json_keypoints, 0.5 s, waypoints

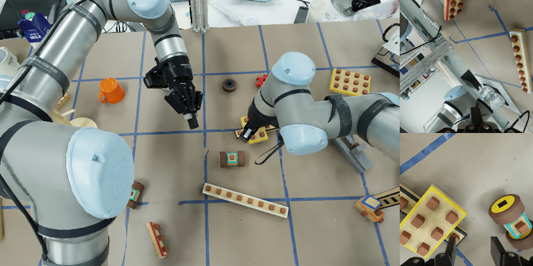R 499 -132 86, 0 19 -98, -81 57 12, 44. L 469 21 225, -90 -26 -35, 44 -57 -70, 0. Camera 177 -20 802, 42 4 -91, -2 -100 -5
{"right": {"points": [499.8, -155.0, 203.9, 525.1, -150.0, 82.5, 473.5, -113.6, 89.8]}, "left": {"points": [577.1, 51.5, 267.4, 473.6, 15.0, 217.8, 464.8, 26.3, 231.8]}}

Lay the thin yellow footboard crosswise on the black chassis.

{"right": {"points": [567.7, -158.5, 190.0, 574.7, -189.5, 70.0, 560.3, -127.8, 69.9]}, "left": {"points": [577.0, 51.4, 267.3, 473.5, 14.8, 217.7, 464.7, 26.3, 231.9]}}
